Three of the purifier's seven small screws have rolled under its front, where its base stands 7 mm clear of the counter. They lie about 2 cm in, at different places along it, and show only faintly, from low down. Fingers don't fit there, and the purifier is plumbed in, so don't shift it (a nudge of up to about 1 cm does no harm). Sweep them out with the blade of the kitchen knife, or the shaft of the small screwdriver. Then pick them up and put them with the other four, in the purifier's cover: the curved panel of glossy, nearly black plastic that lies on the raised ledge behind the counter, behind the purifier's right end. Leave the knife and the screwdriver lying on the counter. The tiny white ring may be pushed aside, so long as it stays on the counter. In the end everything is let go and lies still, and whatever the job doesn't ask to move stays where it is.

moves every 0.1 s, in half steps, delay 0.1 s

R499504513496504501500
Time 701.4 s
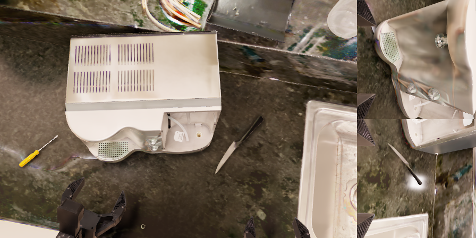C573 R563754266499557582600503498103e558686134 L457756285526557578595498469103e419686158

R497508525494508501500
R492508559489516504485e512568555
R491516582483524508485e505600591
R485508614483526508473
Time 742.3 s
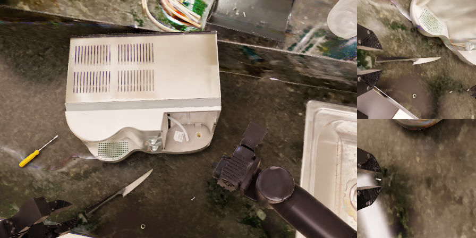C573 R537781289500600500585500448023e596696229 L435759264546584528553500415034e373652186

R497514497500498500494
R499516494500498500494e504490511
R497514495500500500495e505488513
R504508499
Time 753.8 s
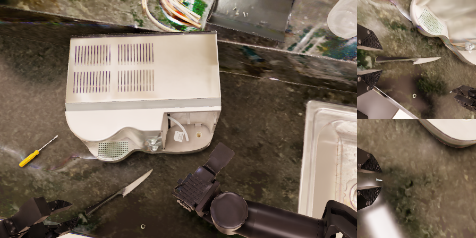C573 R514781277500600500579500439022e588696238 L435759264546584528553500415034e373652186

R499514496
R499516496
R499516496500500500494e501488514
R499514494500500500494e499486516
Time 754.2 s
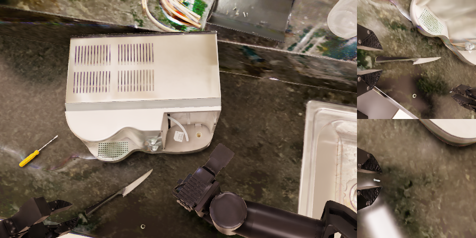C573 R514784276499600499578500438021e587696239 L435759264546584528553500415034e373652186

R502508502502498500495
R500506502
R502508500
R502508500
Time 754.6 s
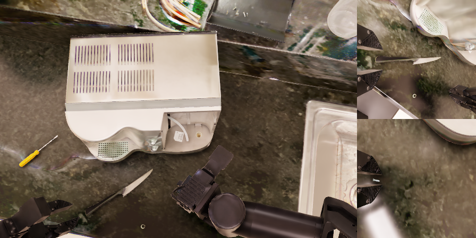C573 R514785277499600500579501438017e587694241 L435759264546584528553500415034e373652186

R502508498e499488515
R500500500
R500500500500500500500
hold
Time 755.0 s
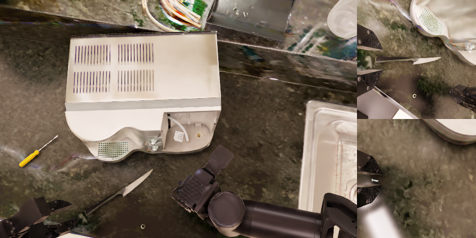C573 R514785277499600500579501438017e587693242 L435759264546584528553500415034e373652186

hold
R500500498500500500483
R500500498500500500483
R500500500500500500490
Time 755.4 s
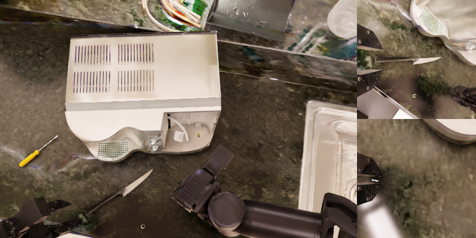C573 R514785277499600500579501438003e587693242 L435759264546584528553500415034e373652186

hold
R500494498
R500486498
R508468509502498500497
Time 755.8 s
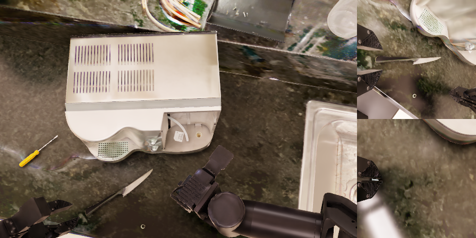C573 R514784276499600499579500438003e588692242 L435759264546584528553500415034e373652186

R518452519506498499498
R522434526512494497497
R522424524518490496497e532454518
R520424524517488494498e529450522
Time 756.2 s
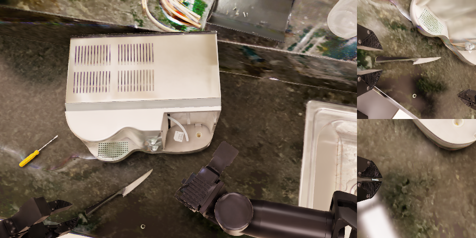C573 R517772279500600506581503442003e592687243 L435759264546584528553500415034e373652186

R521430522517488494498
R516446517514492497498
R512464510507494496498
R506480507e505474515
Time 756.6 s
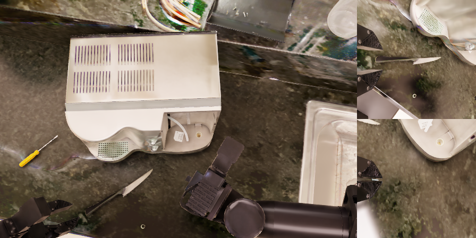C573 R521762282503599514585505447003e597680246 L435759264546584528553500415034e373652186

R501492506e501480514
R501496504
hold
hold
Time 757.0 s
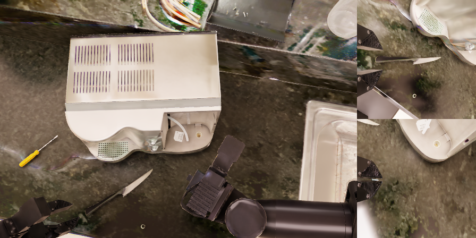C573 R521761282504599515585505448003e597677247 L435759264546584528553500415034e373652186

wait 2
R506492511504498499498
R512484520506496499498
R526466544513492495498
R536452562519488494498e525444511
R545440576525484493498e530432508
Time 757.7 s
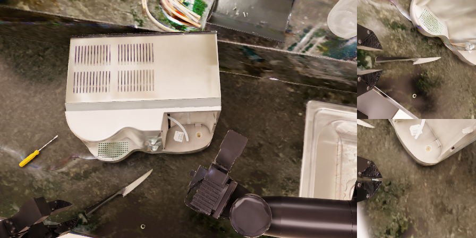C573 R525755290504597523588507453003e600672247 L435759264546584528553500415034e373652186

R552432583527482490498
R551430585527484490498
R551430585527484490498
R551432583527484490498
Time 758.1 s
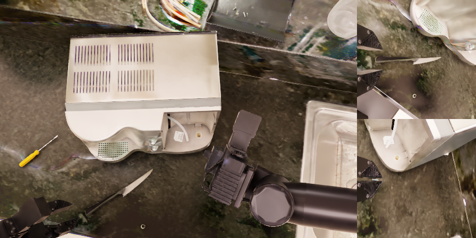C573 R534742306506591542594509467003e606661247 L435759264546584528553500415034e373652186

R553432585527484490498
R551434587525486491498
R552436589525486491498
R547440594523486491498
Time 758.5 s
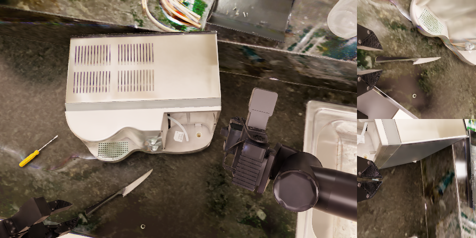C573 R543729323505581558598508481003e611653244 L435759264546584528553500415034e373652186

R545446597521488491498e507488494
R539452604521490491498e498498502
R534462603517492494498
R526470605513492495498
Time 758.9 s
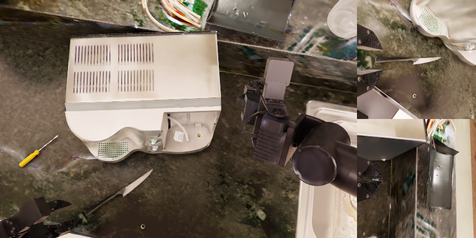C573 R550720344503572569599505491003e610649245 L435759264546584528553500415034e373652186

R526470611513494495498
R522472614513494495498
R520478612511494496498e457508540
R517486609509496496498e450514541
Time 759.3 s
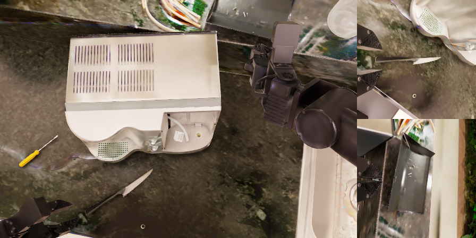C573 R554714367501566575600502497003e603648252 L435759264546584528553500415034e373652186

R516494605508496498498
R514516593505496497498
R516536583503500497498
R508560558
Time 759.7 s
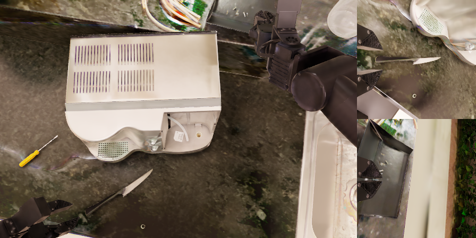C573 R556714385499562579600502500003e593650260 L435759264546584528553500415034e373652186

R507572541
R504570530
R503564526e441548513
R503548516e457538507
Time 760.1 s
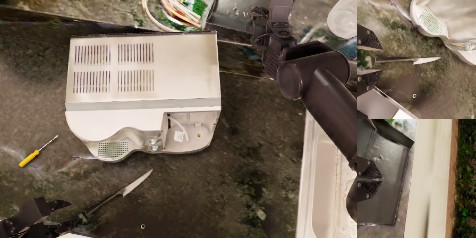C573 R556727395499561579600500501003e580657265 L435759264546584528553500415034e373652186

R501538506
R503518503
R504506499
R503504497
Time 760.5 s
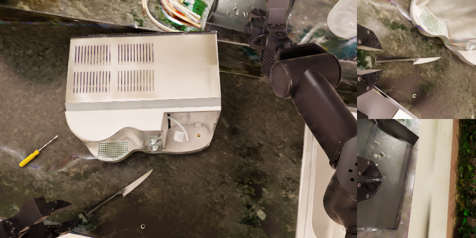C573 R556731396499562578600501500003e574661266 L435759264546584528553500415034e373652186

R504504499
R504504499
R504504499
hold
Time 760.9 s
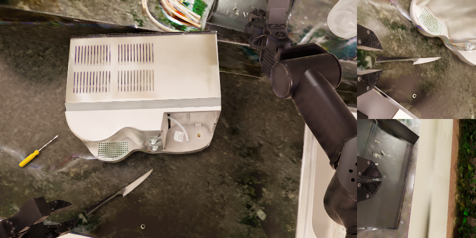C573 R556731396500562578600501500003e575661266 L435759264546584528553500415034e373652186

hold
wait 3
R500500500502498500521
R500500500502498500521
R500502498500500500517
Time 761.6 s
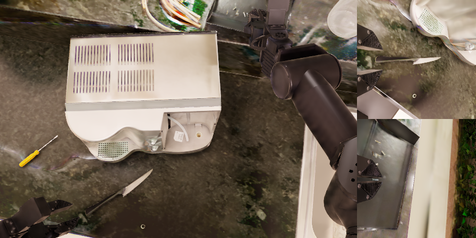C573 R557731396499562579600501500016e575661266 L435759264546584528553500415034e373652186

R500500500500500500506
hold
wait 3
R499486494
R499474488
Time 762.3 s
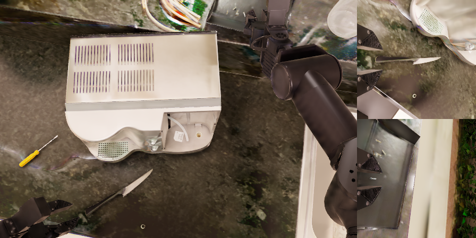C573 R556731395499562579600501500022e578660265 L435759264546584528553500415034e373652186

R501436475500500500515
R500408463500500500515
R499398447502500502537
R498408433502498502530
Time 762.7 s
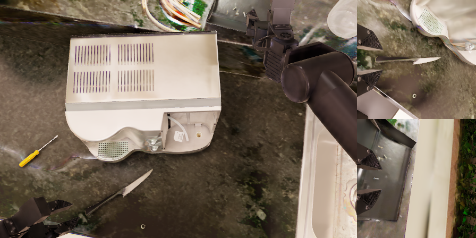C573 R557717387501562578600500499042e590654261 L435759264546584528553500415034e373652186

R496434431502498502540
R497450439502498500527e555500460
R497472458500498500524e535508472
R498484474500500502513
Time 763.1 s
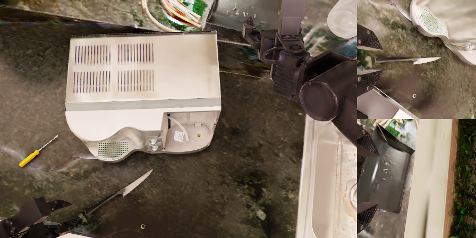C573 R557707375500562579600500500083e601651254 L435759264546584528553500415034e373652186

R499494488500500502507
R499498496
hold
hold
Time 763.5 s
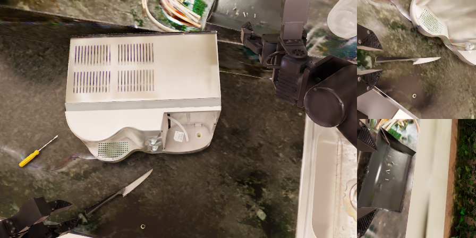C573 R557707373499562579600500500090e603652252 L435759264546584528553500415034e373652186

hold
hold
hold
hold
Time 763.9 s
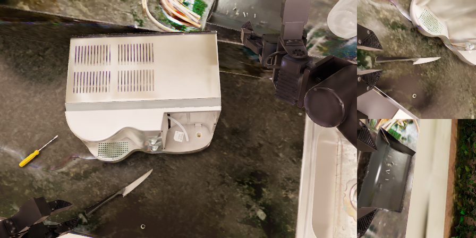C573 R557707373499562579600501500090e603652252 L435759264546584528553500415034e373652186

hold
hold
hold
hold
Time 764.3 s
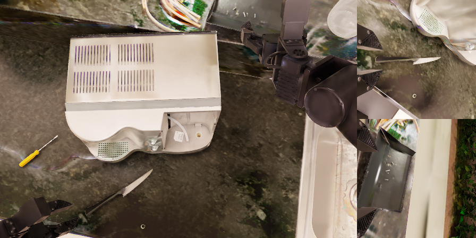C573 R557707373499562579600501500090e603652252 L435759264546584528553500415034e373652186

hold
hold
hold
hold
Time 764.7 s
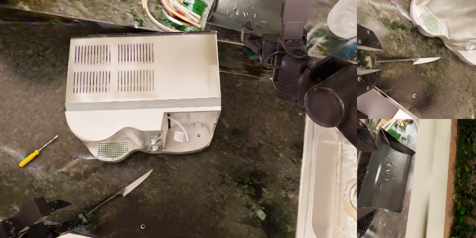C573 R557706373499562579600501500090e603652252 L435759264546584528553500415034e373652186

done
